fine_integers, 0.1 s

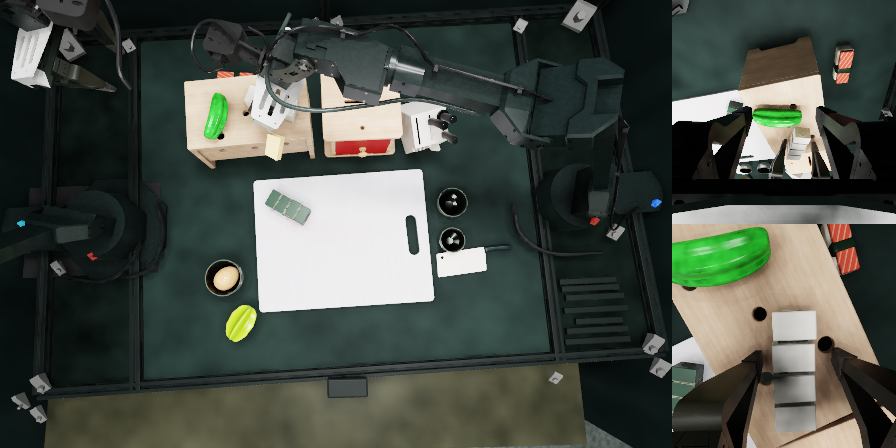R 187 115 143, 16 40 -90, 92 -38 0, 55. L 199 327 245, -7 -38 -92, 98 -21 1, 55. Camera -120 19 734, 14 -1 -99, -6 -100 0
18687,11544,14332,-23647,-15833,-5363,5473,19927,32680,24479,22175,17951,-4397,5452

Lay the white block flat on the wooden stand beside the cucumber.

18390,10665,17200,-23586,-15800,-5389,5502,19934,32665,24480,22173,17949,-4397,5494
